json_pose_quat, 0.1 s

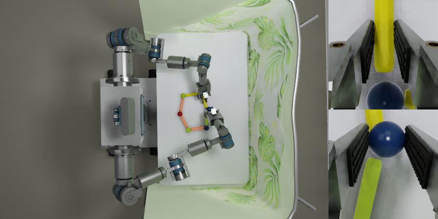R 500 23 47, -4 34 -94, 99 14 0, 33. L 472 79 21, 16 -45 -88, -95 -32 -1, 18. Camera 163 26 1991, 2 0 -100, 100 -2 2
{"right": {"position": [0.500, 0.023, 0.047], "rotation": [0.131, -0.646, -0.743, -0.117], "gripper": 0.033}, "left": {"position": [0.472, 0.079, 0.021], "rotation": [0.141, 0.786, -0.567, 0.203], "gripper": 0.018}}

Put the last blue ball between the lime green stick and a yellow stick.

{"right": {"position": [0.499, 0.023, 0.045], "rotation": [0.128, -0.648, -0.742, -0.117], "gripper": 0.023}, "left": {"position": [0.470, 0.080, 0.021], "rotation": [0.141, 0.787, -0.566, 0.203], "gripper": 0.011}}
